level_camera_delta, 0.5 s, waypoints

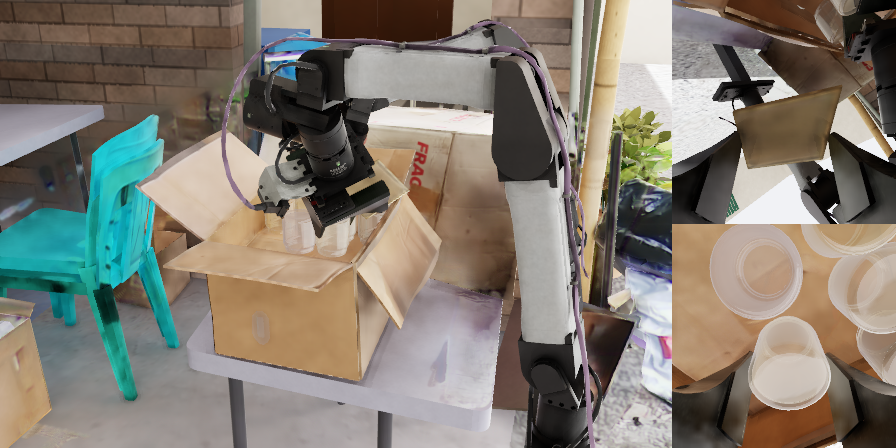R -12 493 1163, -29 89 35, 76 -1 65, 59. L 41 360 983, 17 78 60, -41 -50 76, 76. Camera 693, 0 39 92, 100 1 0

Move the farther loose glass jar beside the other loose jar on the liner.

R502487509501502506487 L500500500500500500494
